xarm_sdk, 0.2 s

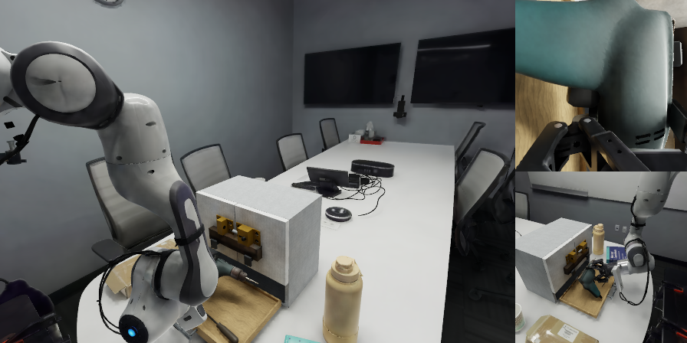R 560 -101 132, 92 25 -31, 34 -10 93, 67. Camera 64 -586 664, 81 50 -30, 51 -86 -3
arm.set_servo_cartesian([560.2, -100.7, 132.2, 108.1, -10.4, 101.9])
arm.set_gripper_position(646)

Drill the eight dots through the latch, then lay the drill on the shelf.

arm.set_servo_cartesian([562.2, -99.4, 127.0, 109.2, -10.8, 101.8])
arm.set_gripper_position(259)
